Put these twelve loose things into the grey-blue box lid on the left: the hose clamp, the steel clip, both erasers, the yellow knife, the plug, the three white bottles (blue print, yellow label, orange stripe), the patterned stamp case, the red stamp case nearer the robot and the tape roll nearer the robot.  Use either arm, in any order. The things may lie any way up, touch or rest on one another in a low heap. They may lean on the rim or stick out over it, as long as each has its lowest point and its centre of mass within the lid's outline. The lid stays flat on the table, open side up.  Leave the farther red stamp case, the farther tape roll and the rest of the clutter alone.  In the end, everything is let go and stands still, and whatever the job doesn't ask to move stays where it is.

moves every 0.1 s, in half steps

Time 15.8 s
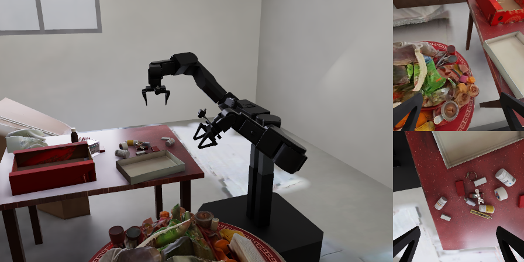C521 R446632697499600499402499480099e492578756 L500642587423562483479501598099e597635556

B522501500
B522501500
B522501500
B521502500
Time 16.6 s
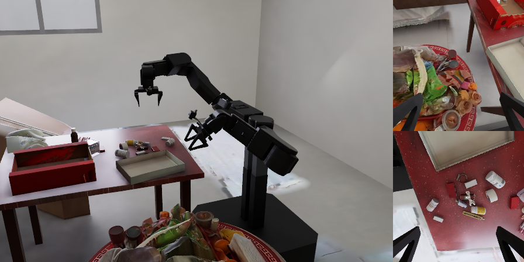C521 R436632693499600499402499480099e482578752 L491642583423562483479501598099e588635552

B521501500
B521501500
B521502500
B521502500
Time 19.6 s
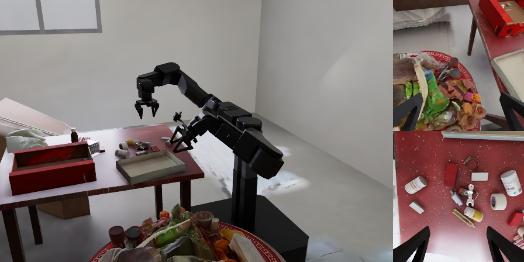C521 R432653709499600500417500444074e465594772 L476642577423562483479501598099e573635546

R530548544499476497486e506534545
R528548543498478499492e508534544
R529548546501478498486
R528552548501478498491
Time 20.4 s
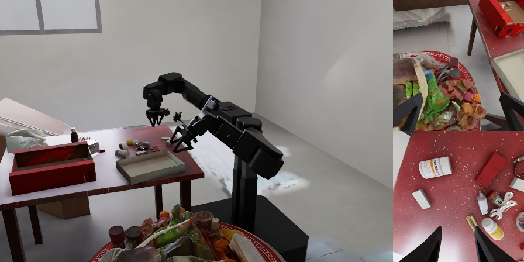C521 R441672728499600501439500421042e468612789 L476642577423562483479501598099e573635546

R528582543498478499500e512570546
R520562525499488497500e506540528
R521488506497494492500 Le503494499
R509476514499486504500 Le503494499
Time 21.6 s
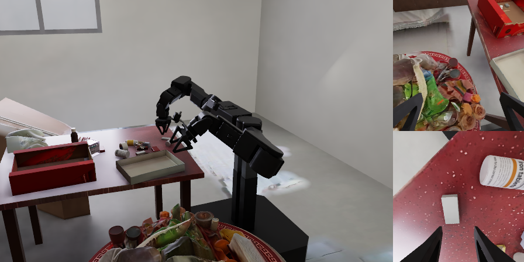C521 R450691747500600501468501405041e482620804 L476642577423561484480500598099e573634546

R511510511499494502500e512526518
R515514506499494497500
R512510507501494498500
R511510511500496500500
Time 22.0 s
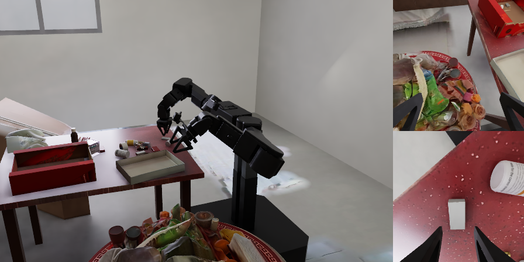C521 R452693749501600501471502404041e483623806 L476642577423561484480500598099e573634546

R504506510497494503500e515526517
R509506506
R511508500
R507504498
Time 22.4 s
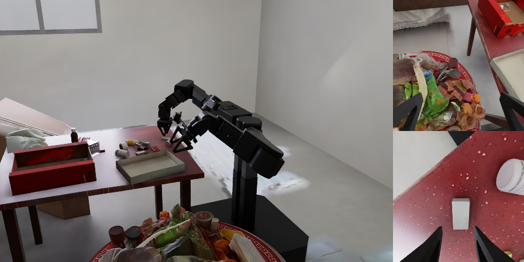C521 R452694750500600500473500404041e486626808 L476642577423561484480500598099e573634546

R504500500
hold
hold
hold
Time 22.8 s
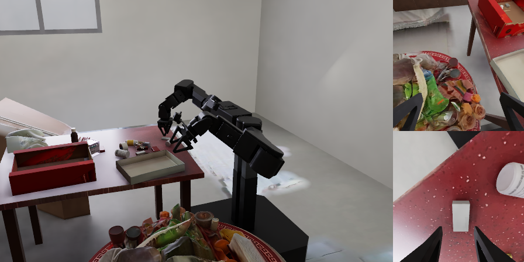C521 R453694750501600500473500404041e486626808 L476642577423561484480500598099e573634546

hold
hold
R493502497
R486506497
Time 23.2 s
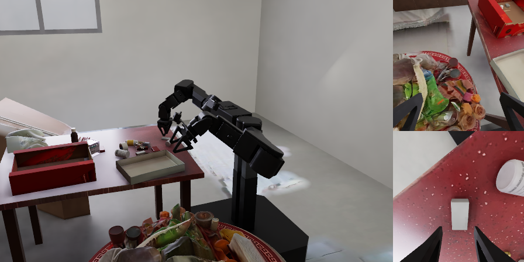C521 R452695750499600500474499403041e485626808 L476642577423561484480500598099e573634546

R492520499
R491532501
R497528501
R497520501e486516497
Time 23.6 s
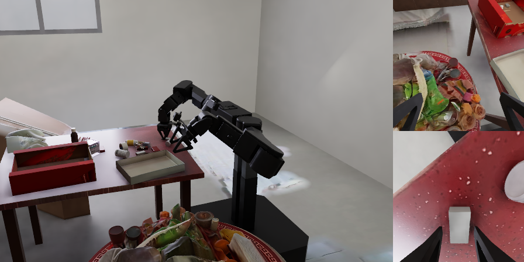C521 R452700750500600500474500403041e484627807 L476642577423561484480500598099e573634546

R494506500e490514498
R500504500
R497496501
R496496500
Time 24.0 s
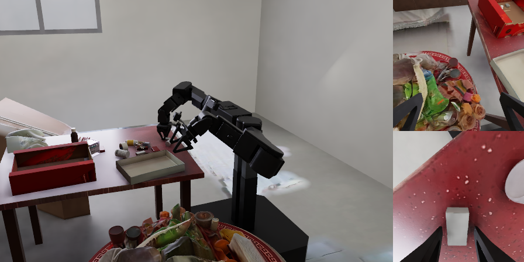C521 R451701749500600500475500403041e483629807 L476642577423561484480500598099e573634546

hold
R497498501502502501460
R497498501502502501460
R501498498501500498473
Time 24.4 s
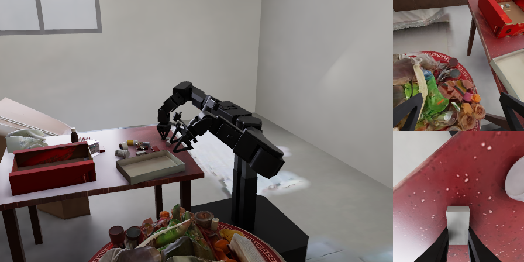C521 R451701750499600500474500404023e483629807 L476642577423561484480500598099e573634546

R500500500501500498477
R499500502500500500477
R500500500500500500477
R500480500
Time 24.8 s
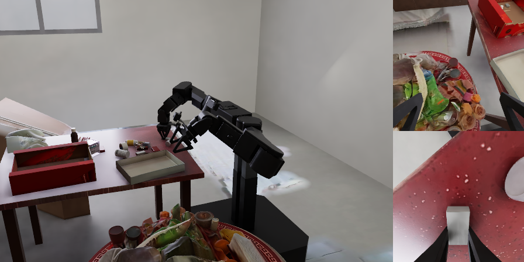C521 R451701750501600500473500404023e483629807 L476642577423561484480500598099e573634546

R500462500
R494436498
R498424495
R500450494500496504490
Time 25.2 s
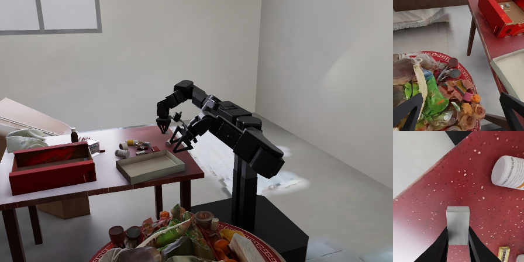C521 R450690750501600499472500404023e485627808 L476642577423561484480500598099e573634546

R500480496502496505490
R505498498e496506500
R503498497e497506501
R506500496
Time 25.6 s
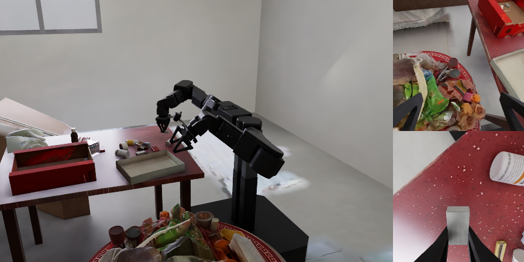C521 R450689750500600501473501404023e484627807 L476642577423561484480500598099e573634546

R506496496
R501494498
R500496500
hold
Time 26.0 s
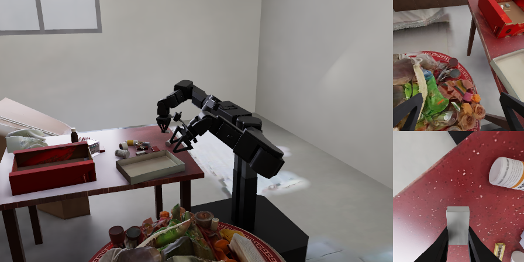C521 R451689750500600501474501404023e484627807 L476642577423561484480500598099e573634546

hold
hold
R504496480498506499490
R505492459498512499490
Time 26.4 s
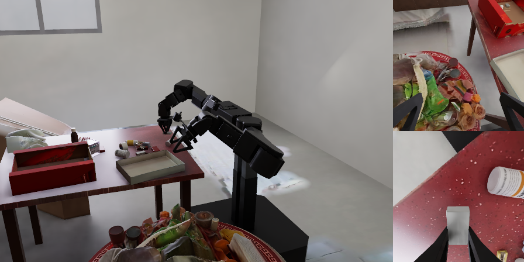C521 R455691747504600499471500404023e483625806 L476642577423561484480500598099e573634546

R489472440502514505490
R477466433503520508490
R483474429503526503490e445416427
R481478432505526504490
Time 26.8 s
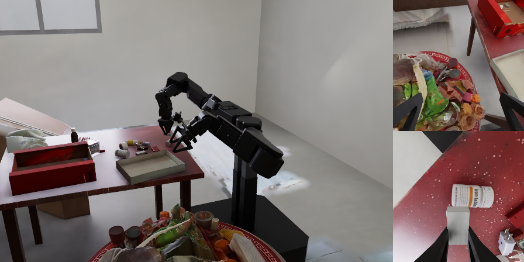C521 R456687733501600498459499409023e475611795 L476642577423561484480500598099e573634546

R486482437507522503490
R498484439504520501490
R500490435504518501490
R507494434503520497490
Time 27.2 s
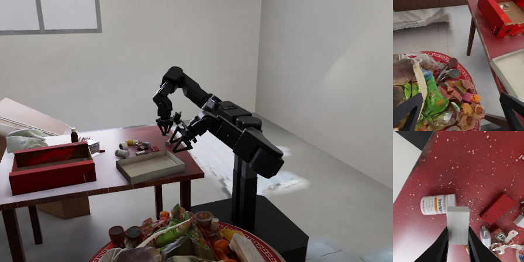C521 R456683719499600498446497416023e468601783 L476642577423561484480500598099e573634546

R507496432505518498490
R509494433505518498490
R509498433505516498490e461488435
R511496433505516498490e460500439
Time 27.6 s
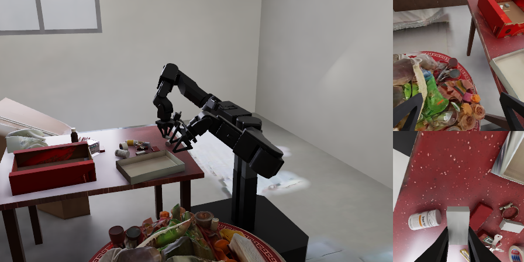C521 R457682706499600500434500425023e462596769 L476642577423561484480500598099e573634546

R512498425500516496490
R507494423500514500490
R507496421502514501490e463502431
R509500424503514499490e459520441
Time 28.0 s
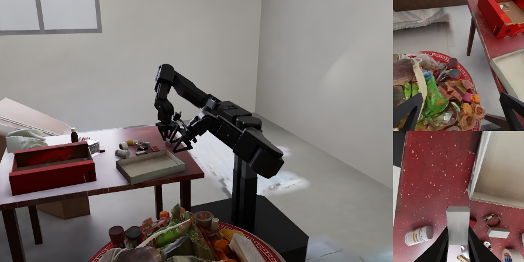C521 R459680693498600501427499432023e457595759 L476642577423561484480500598099e573634546

R512506421498514495490
R508504419501514498490
R508506419500510500490e467520427
R509514422501510498490e463534431
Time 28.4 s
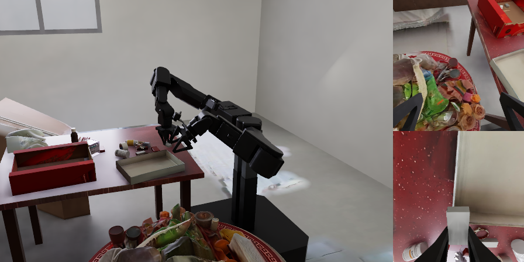C521 R461682677499600500420499441023e450597744 L476642577423561484480500598099e573634546

R516524422498510493490
R510524425500508500490
R511532433500506500490
R509542454e474540445
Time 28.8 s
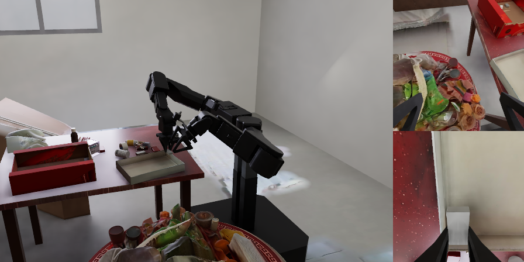C521 R463687665499600499416499445023e446602732 L476642577423561484480500598099e573634546

R504540467501504496490e475544460
R504536474
R499528480
R501524487
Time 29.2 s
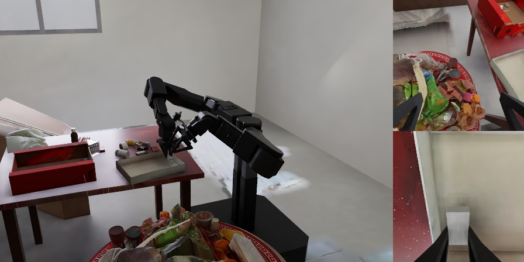C521 R464693661500600499416500446023e443608728 L476642577423561484480500598099e573634546

R499524491
R501522492503502499490e489526489
R500522494e489528489
R503522493
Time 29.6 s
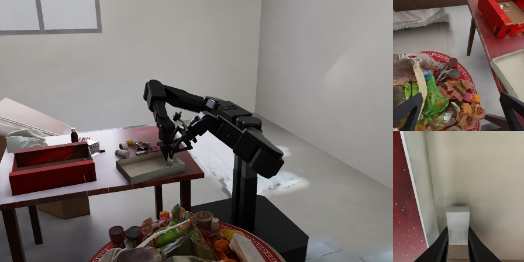C521 R464697661501600500415501447023e441612727 L476642577423561484480500598099e573634546

R499516491
R499512491
R500510494500502500514
R500508494500500500510
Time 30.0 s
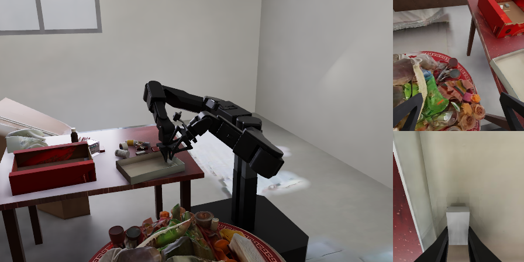C521 R464698661500600499415500448027e441613726 L476642577423561484480500598099e573634546

R502506494500500500509
R501506496
R503506497
R503504497
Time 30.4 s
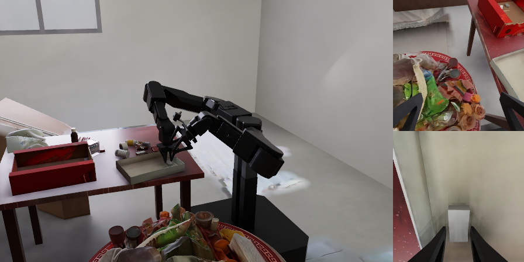C521 R464698660500600499415500447031e441613726 L476642577423561484480500598099e573634546

hold
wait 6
R497480501
R497460503
R490440515
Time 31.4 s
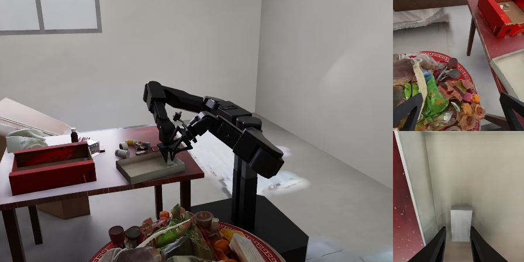C521 R465696661502600501415502447031e441612727 L476642577423561484480500598099e573634546

R480424524
R469432546497506503500
R467448556497508501500
R470466565498506499508
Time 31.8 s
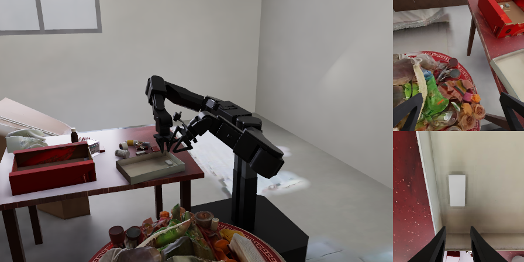C521 R459687668501600500414501449033e444607738 L476642577423561484480500598099e573634546

R471478568500506500508
R469488572499508502511
R471496573499508502507
R471500573499508502509
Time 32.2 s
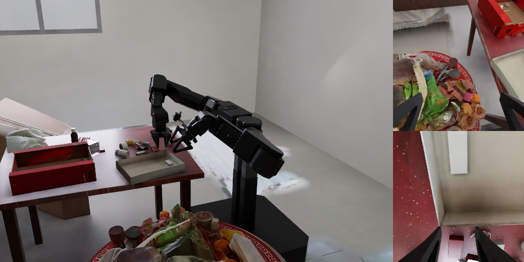C521 R453686680501600499412501452044e446609752 L476642577423561484480500598099e573634546

R471502573500508500506
R470506570500508500505
R468508569499510502500
R471510562499510502500
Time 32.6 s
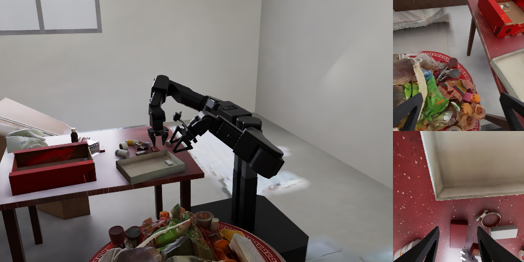C521 R448689693501600500410500456049e449612764 L476642577423561484480500598099e573634546

R476510555500508500500
R480508546500508500500
R484502528500506500500
R490504524e507516526
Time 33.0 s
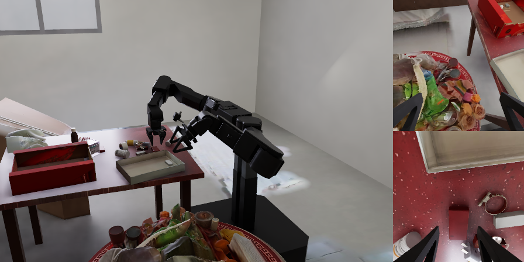C521 R444691700500600500409500458049e452614771 L476642577423561484480500598099e573634546

R491508522500504500500e506520524
R491510522496506499500
R491504518
R490502513
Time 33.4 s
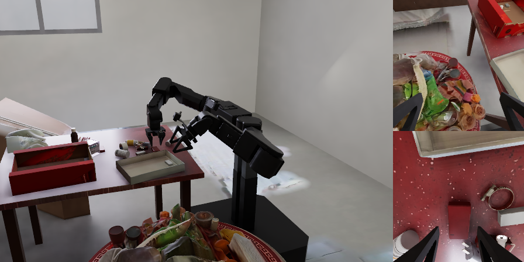C521 R443693703500600500409501459049e452617774 L476642577423561484480500598099e573634546

R493506512
R496508511
R497510512500504500500
R498506510
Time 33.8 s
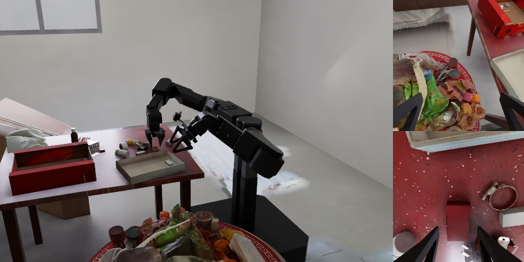C521 R442695704500600500409500459049e452618774 L476642577423561484480500598099e573634546

R499502508
R500498506
R500498506
R500498506
R500498506
R500498504
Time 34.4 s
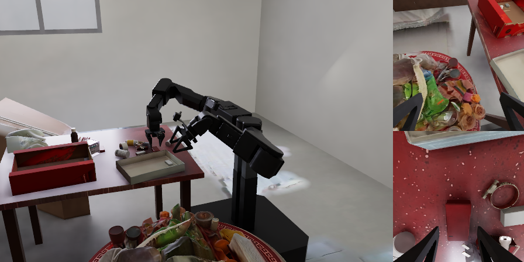C521 R442695704500600500408500460049e452619775 L476642577423561484480500598099e573634546

hold
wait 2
R499514504
R498530506498502499500
R502532505
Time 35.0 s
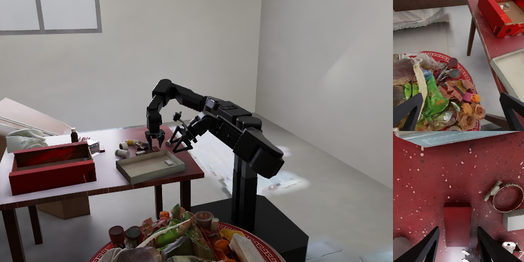C521 R442699705500600499408500461049e452620775 L476642577423561484480500598099e573634546

R500522504
R499508502
Re497510501
Re497510501
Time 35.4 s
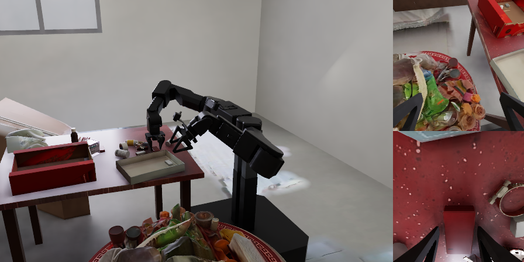C521 R442701705500600499408500461049e452622776 L476642577423561484480500598099e573634546

hold
R497496497
R497496497500500500460
R497496497500500500460
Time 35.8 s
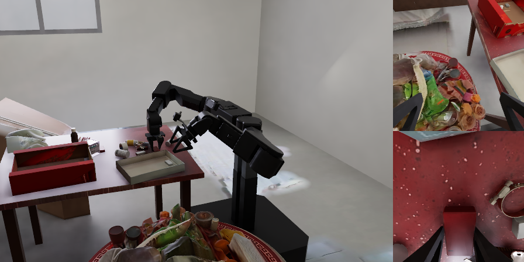C521 R442701705501600499408501461035e452623776 L476642577423561484480500598099e573634546

R497496497500500500463
R499496497500500500467
R501498498500500500468
R501498498500500500468
R501480498
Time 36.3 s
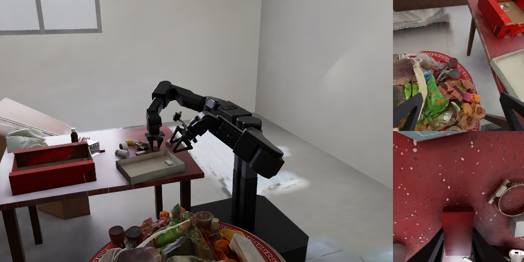C521 R442701706501600500408501462033e452622776 L476642577423561484480500598099e573634546

R500462500
R499436497
R493416495
R491440494498500506490
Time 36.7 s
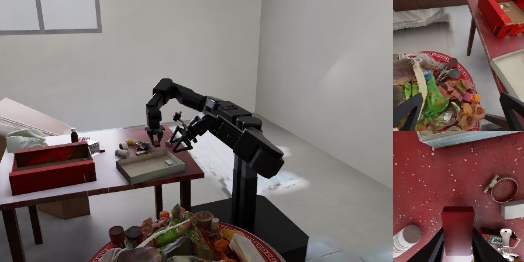C521 R442691705502600500408502461033e454619777 L476642577423561484480500598099e573634546

R493474497
R497494501
R497496501
R497496501
R500496500
R500494500
R500494500
hold
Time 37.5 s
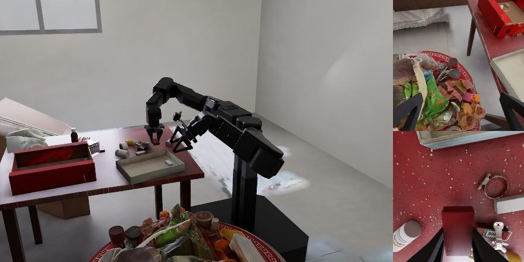C521 R442689705500600500408500462033e454617777 L476642577423561484480500598099e573634546

hold
hold
R503486488
R506474474500498500490
R505476450499492502490
